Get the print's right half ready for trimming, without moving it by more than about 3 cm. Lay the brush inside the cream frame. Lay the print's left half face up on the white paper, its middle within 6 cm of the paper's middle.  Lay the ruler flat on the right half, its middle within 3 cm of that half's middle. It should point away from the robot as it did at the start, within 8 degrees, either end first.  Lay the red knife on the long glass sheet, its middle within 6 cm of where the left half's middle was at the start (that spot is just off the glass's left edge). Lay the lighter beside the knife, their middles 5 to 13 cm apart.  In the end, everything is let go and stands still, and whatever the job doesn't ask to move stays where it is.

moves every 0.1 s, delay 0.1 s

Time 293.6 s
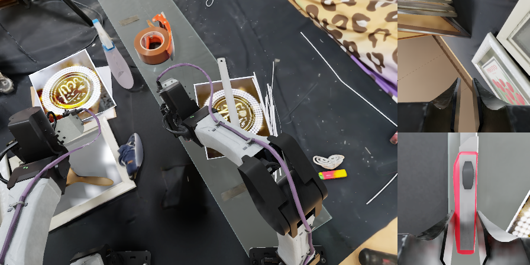C569 R485689332469581550584500554029 L387653302430555546533581452016

R500498509505502503490
R500499508505502502490
R500498508505502503490
R500498509505502503490
R500498508505502503490
R500498508505502502516
R500498508505501502516
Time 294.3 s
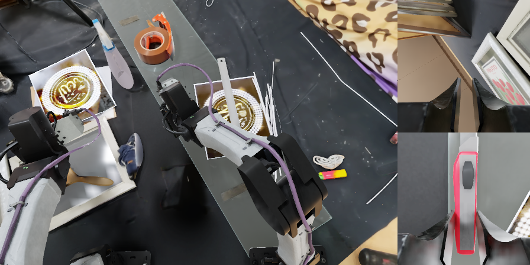C569 R485689332468581550584500553029 L387653302430555546533581452016

R501498508505501502515
R503499507504502502500
R504499506503502501500
R503499503
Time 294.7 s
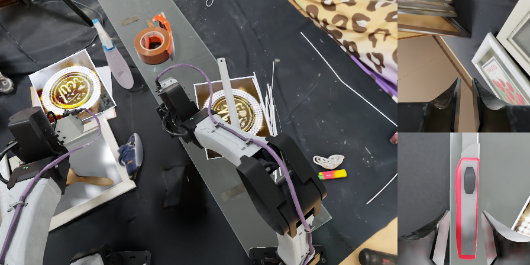C569 R483689333467578553585499553044 L387653302430555546533581452016

R503499501
R503499500
R503499500
R503499500
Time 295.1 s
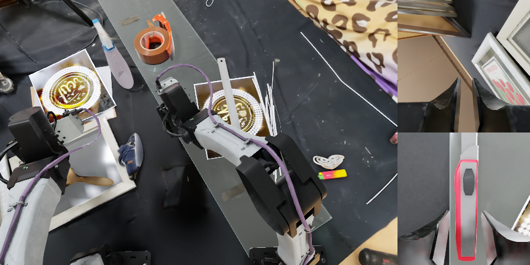C569 R483689334467578554585499553044 L387653302430555546533581452016

R503499499
R502499499
R502499499
R503499499
R503499500
R503495500
R503491500
R503480499
R503469499
R507457498499502500500
R510444498500504501500
R521442495502510502500
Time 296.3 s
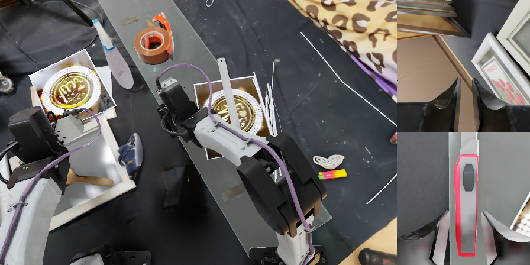C569 R485689332469581550585499553044 L387653302430555546533581452016

R530439497504515504500
R538444497506520505500
R544457493504522505500
R546468490503523504500
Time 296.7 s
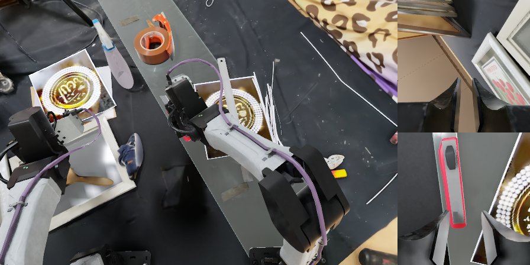C569 R493680329476582552591500542044 L387653302430555546533581452016

R544471490503523504500
R543470491505524504500
R543469493506524504500
R543469493506524504500
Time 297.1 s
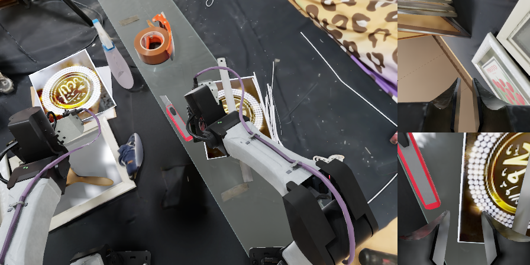C569 R507680323488584553598500521044 L387653302430555546533581452016

R544470493506524504500
R544472491505523504500
R544473490505523504500
R544474489505523503500
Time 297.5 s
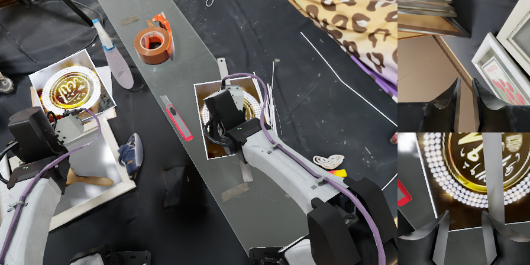C569 R521679319499584554600501499044 L387653302430555546533581452016

R544475489505523503500
R544476488504523502500
R545477488504523502500
R545478487504523502500
